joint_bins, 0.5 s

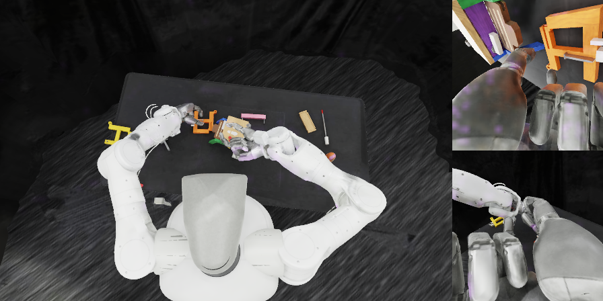R joints 62 -55 15 109 85 -36 -29, 427 -10 305, 55 81 21, 62 -57 54, 32, tips -46 -75 199, -44 -115 199, -24 -78 98, -3 -82 92, 18 -87 80. L joints 96 -20 -59 60 -17 -2 7, 569 107 73, -13 -57 -81, 93 22 -30, 35, tips -46 71 198, -45 114 198, -25 75 101, -5 78 96, 15 80 86. Camera 42 -27 1288, 30 1 -96, 2 -100 -1

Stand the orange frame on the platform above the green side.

128 128 128 128 128 128 128 92 128 128 128 128 128 128 128 128 128 128 128 128 128 128 128 127 136 118 120 108 116 138 102 128 128 128 128 128 128 128 128 128 128 128 128 128 128 128
